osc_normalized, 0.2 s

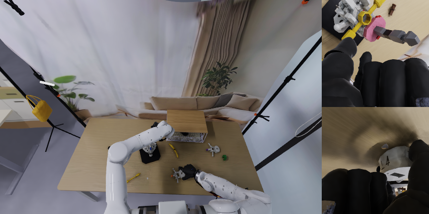R 338 -159 9, -16 59 -79, -97 -25 0, 57, tips -16 -109 213, 0 -179 208, -20 -127 106, -7 -125 94, 13 -116 90. L 550 59 274, -29 19 -94, 94 23 -24, 21, tips -13 138 205, 3 162 198, -19 130 105, -5 128 94, 12 123 87. Camera -52 61 1270, 67 -4 -74, -5 -100 1

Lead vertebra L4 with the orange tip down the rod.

[-0.004, -0.001, 0.062, 0.001, 0.003, 0.001, 0.18, 0.000, 0.000, 0.000, 0.000, 0.000, 0.000, 0.000, 0.000, 0.000, 0.000, 0.000, 0.000, 0.000, 0.000, 0.000, 0.000, 0.000, 0.000, 0.000, 0.000, 0.000, 0.49, 0.000, 0.000, 0.000, 0.000, 0.000, 0.000, 0.000, 0.000, 0.000, 0.000, 0.000, 0.000, 0.000, 0.000, 0.000]
